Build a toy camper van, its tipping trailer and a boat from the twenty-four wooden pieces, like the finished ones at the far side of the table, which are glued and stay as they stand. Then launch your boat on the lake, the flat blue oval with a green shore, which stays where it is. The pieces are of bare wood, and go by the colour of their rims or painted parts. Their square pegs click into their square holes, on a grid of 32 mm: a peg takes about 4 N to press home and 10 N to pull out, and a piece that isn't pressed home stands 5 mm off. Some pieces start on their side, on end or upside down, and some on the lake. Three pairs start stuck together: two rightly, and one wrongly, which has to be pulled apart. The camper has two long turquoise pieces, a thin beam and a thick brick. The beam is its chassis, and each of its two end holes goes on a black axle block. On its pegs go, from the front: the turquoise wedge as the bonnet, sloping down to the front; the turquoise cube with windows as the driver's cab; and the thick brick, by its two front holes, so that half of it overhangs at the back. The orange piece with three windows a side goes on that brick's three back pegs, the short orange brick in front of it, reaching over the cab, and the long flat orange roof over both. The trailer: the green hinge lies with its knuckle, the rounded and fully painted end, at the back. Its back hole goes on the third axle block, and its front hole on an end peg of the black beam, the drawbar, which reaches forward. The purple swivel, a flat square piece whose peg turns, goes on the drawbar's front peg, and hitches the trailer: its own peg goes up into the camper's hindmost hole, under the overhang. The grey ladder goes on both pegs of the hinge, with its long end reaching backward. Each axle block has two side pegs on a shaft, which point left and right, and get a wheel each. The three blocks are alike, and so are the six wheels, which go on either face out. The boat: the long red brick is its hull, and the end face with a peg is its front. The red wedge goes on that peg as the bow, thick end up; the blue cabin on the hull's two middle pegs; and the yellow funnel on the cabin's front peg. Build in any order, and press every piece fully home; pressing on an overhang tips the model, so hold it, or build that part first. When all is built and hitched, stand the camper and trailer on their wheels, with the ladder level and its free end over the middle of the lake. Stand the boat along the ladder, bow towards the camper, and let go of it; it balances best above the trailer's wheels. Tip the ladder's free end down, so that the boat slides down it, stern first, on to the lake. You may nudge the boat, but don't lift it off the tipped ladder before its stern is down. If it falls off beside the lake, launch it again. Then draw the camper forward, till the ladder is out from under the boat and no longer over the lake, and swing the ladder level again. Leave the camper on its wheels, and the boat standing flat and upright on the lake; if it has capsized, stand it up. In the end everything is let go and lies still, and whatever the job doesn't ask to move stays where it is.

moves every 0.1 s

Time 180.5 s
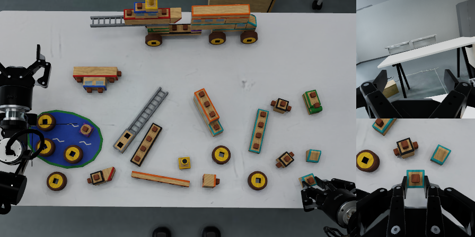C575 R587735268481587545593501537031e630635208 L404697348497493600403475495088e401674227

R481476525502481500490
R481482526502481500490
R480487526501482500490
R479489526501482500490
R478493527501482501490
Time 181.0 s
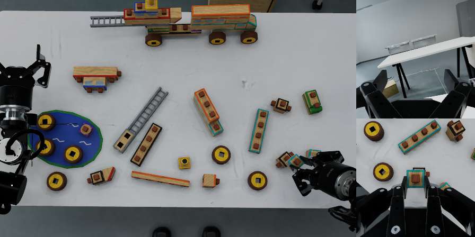C575 R577728279467587536574500567031e629639213 L404697348497493600403475495088e401674227

R478495527501482501490
R478499526501482501490
R477502525501482501490
R477505524500482501490e487511537
R477506524500482501490e484505539
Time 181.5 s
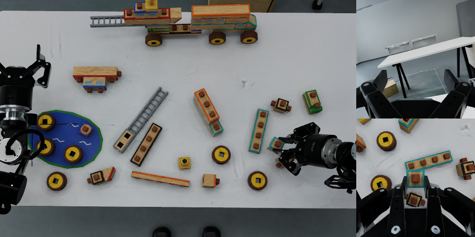C575 R566730291456587523547501588031e625649227 L404697348497493600403475495088e401674227

R487503517501489500490
R488504514501491500490
R489507511500490500490
R488505512500491501490e487497523
R490505510500492500490e488492521
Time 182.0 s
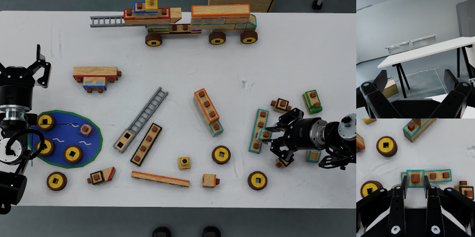C575 R560733297452587515531500595031e619650238 L404697348497493600403475495088e401674227

R496502507501496499490
R497503504500498500490
R499507501
R499508501500498500490e495494508
R499507501e495492509
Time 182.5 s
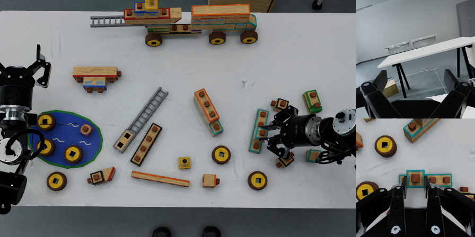C575 R559735298452587513527501596031e616649243 L404697348497493600403475495088e401674227

R500506504
R498506503501499500490
R499504501
R500503500e498497503
Re498497503
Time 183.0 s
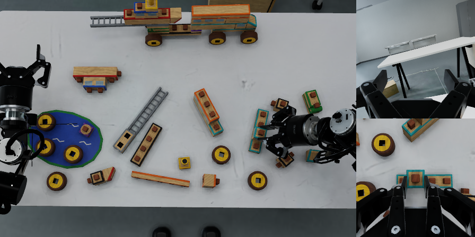C575 R558737299452587513526500597031e615648245 L404697348497493600403475495088e401674227

hold
hold
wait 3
R502500501
R504500501
R503501500
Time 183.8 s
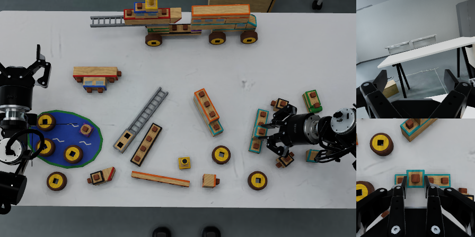C575 R559737300452587514526499597031e615648245 L404697348497493600403475495088e401674227

R502502499e497493505
R501503499e496491506
R502502501
R500502501
R500503500
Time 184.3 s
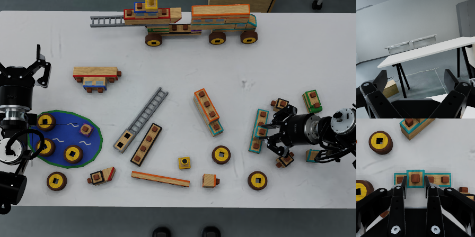C575 R559738300452587513526499597031e614646247 L404697348497493600403475495088e401674227

R500505499
R501506498e496496506
R502505498e496495505
R503505497
R504505497
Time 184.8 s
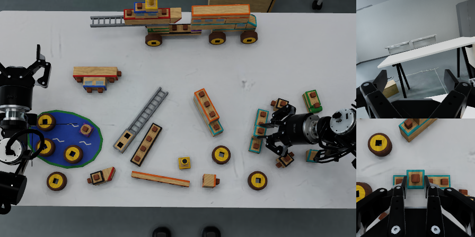C575 R558739301451586514526499597031e613645248 L404697348497493600403475495088e401674227

R504505497
R504505497
R504505497
R504505496
R504505496
R504505496
R504505496
R504505496
R504505496
R504505496
R502501499
R500498501500500500490
R502499498499500499490
R504500496
R504501496
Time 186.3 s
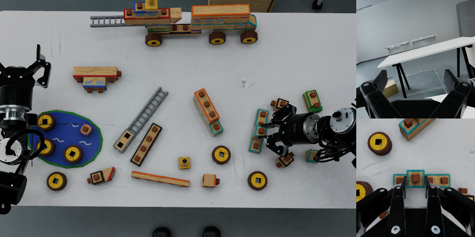C575 R559739301452587514526499597031e613644248 L404697348497493600403475495088e401674227

R503502497e497492504
R502502496e496491505
R503501498499500498490
R499500498
R497500498
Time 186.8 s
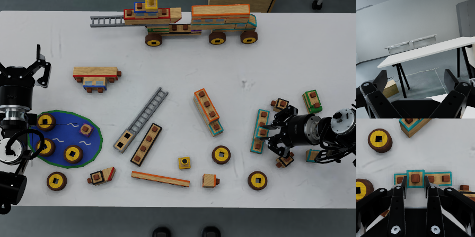C575 R560739300453587513526500596031e612642249 L404697348497493600403475495088e401674227

R497501499
hold
R501501501
R502501502e496495504
R502501500e496494504
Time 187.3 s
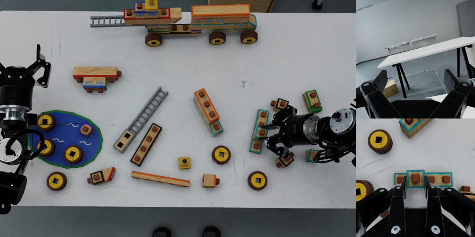C575 R560740300452587513526501596031e611641250 L404697348497493600403475495088e401674227

R504500499
R502500498
R500500498
hold
hold
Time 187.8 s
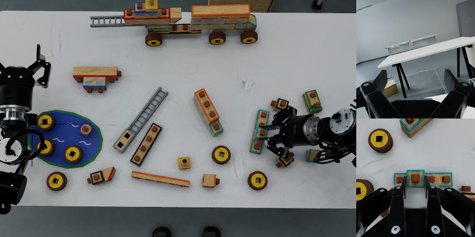C575 R560740299453587513526500597031e611641250 L404697348497493600403475495088e401674227

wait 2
R501503500
R501506500501499500490
R500506500
R501506498
R502507498499500499490
R502505498e496499504
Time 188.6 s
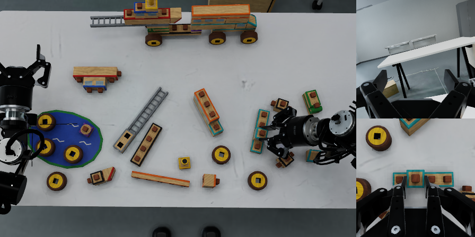C575 R560741300452587513526499597031e610641251 L404697348497493600403475495088e401674227

R501503498e497497503
R501503498
R501503498
R501503498
R501503498
R501503498
R501503498
R501503498
R501503498
R501503498
R501503498
R501503498
R501503498499500500517 L506506487496505501493
R501503498499500500517 L511513474492510503493
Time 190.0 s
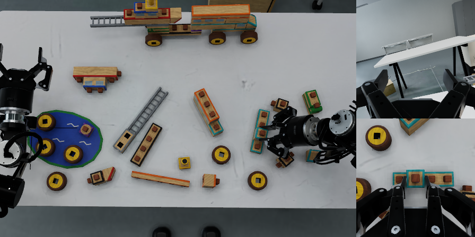C575 R560742299453587513526500597038e610641251 L407698345502497600403474501085e399672225

R501503498500500500514 L510517468490512504489
L510516468490512504492
L507511476492508503495
Re496495503 L507512476492508503493
Re496495504 L511514471491511503493
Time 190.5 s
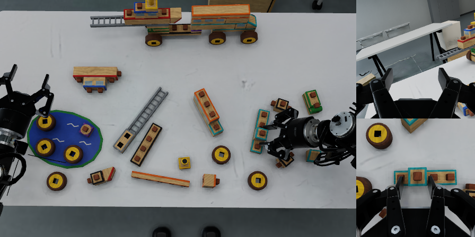C575 R561743299453587513526500597046e610640251 L413705331521513597407471524072e392664216

L507512476493509503500
R504490499 L507512476493509503492
R510481497 L511514472491511503493
R510482499 L507512476492508503500
R510480494500497496500 L507511476493508503493
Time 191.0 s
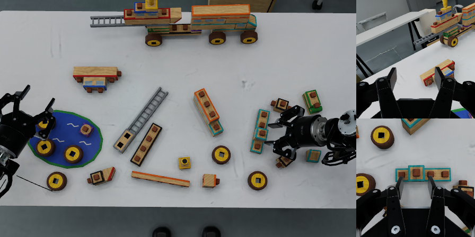C575 R563736298454588512524499597046e611635249 L417711318536527589415471543062e388656211

R511475489501493492500 L511514471491511503493
R508477493502495494500 L507512476492509503500
R505481492501494494500e498476496 L507511477493508503493
R505482488501492492500e495474498 L511513472491511503493
R503485492502493493500 L508512476492509503500
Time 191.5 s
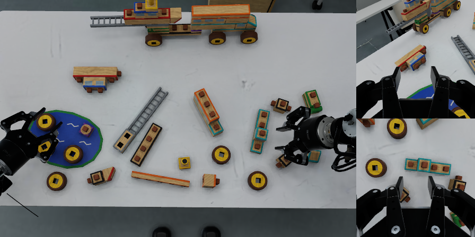C575 R567726293465593509511494599046e612624246 L423718305550541576426475562051e386649208

R503485491501493493500 L507510477493508503495
R505483489501492491500 L511514471491511503500
R503485491501494494500 L508512476493509503500
R501493495 L507511477493508503500
R502499497e492488502 L511513471491511503500
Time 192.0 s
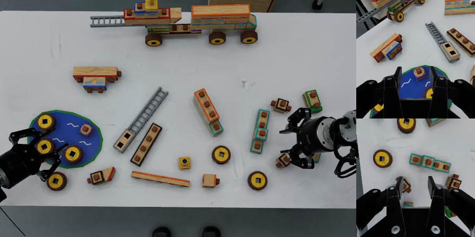C575 R568721290473596508501492600046e612619245 L428724291559554560439481577047e386646208

R502501498e491488504 L509510477493509503500
L508509478494509503500
L511512472492511503500
L509510478493508502500
L509510479493508502500
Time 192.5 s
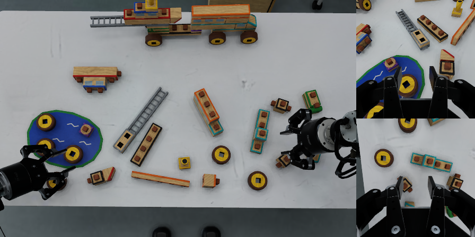C575 R568721289473596507501493600046e610616246 L432730279565564542454490588047e386644208

Re491490503 L510512475492510503500
Re490490504 L511511477493509502500
L511510486496506501500
L511511492497504501500e501503510
L510510494498503500500e501502511
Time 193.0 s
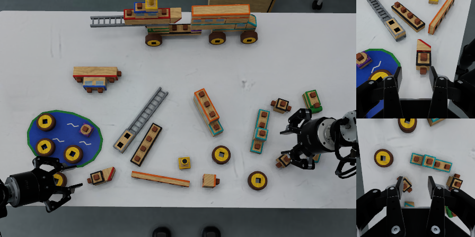C575 R568721289473596507501493600046e608614247 L437736269566570527465497593047e386645210

L508506498499503500500
Re491491503 L506506498499502500500
Re491491503 L505506497499502500500
L504506497498502501500
L504506497
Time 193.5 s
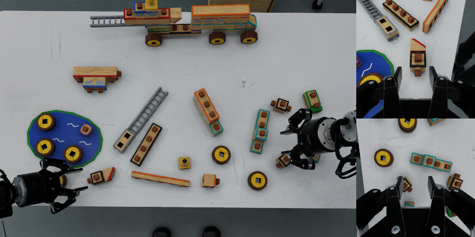C575 R568721290473596508501492600046e606612247 L439739268567571523468499595047e386647213

L505505498499502500500
L504504498e501498508
Re493494502 L501502500e501496507
Re493494502 L499499502
L499499502
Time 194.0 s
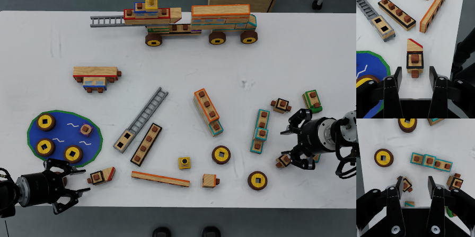C575 R568721289473596507501493600046e604611248 L441741267567571521470500595047e387647215

hold
hold
hold
R486498501498504505500 L506507502
R472495502495508510500 L513514504
R466495502493509513500 L515514503
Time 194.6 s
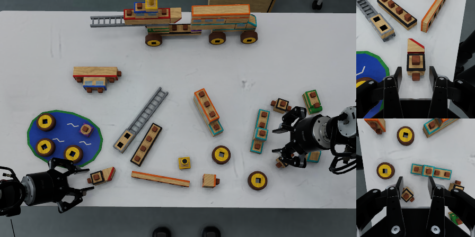C575 R561719290464593506510497599046e603613249 L443744268567571522469500595047e387650216

R467496503493510513500 L512510502
R468497502492510513500 L508507502
R468496502491509513500 L506506502
R469497502491509512500 L503503501500499500460e501498507
R470497502492510512500 L501501500500499500460e500495506
